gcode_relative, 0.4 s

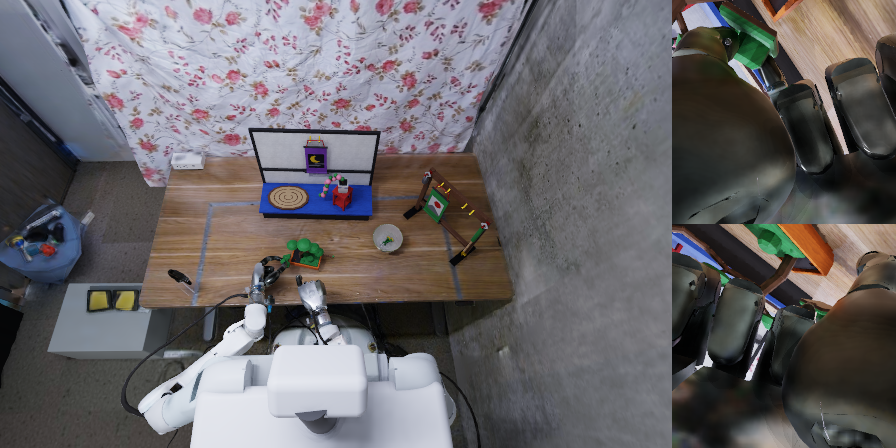R 356 77 98, 49 29 -82, -84 -9 -53, 48, tips -3 -142 241, -1 -201 242, 9 -149 145, 31 -152 139, 49 -153 126. L 461 156 91, 58 -79 -20, 64 60 -48, 18, tips -31 158 223, -31 187 222, -17 159 128, 3 162 122, 21 171 111. Camera -80 -21 1379, 48 -2 -88, -2 -100 1

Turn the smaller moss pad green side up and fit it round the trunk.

T1 G91 G1 X0.2 Y-0.1 Z-0.5 A0.0 B0.0 C0.0 S50.7
T2 G91 G1 X24.8 Y-19.7 Z-11.0 A23.2 B-12.1 C-10.7 S0.1
